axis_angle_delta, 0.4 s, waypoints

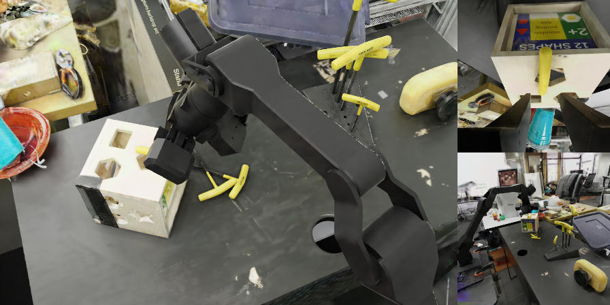R 520 176 195, 34 40 -85, -76 65 0, 26. Camera 95 264 783, 51 -24 -83, -42 -91 0

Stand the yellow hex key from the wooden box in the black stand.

position: 0.9 1.5 -3.1; rotation: -0.59 0.47 0.66 0.9; gripper: 2.8
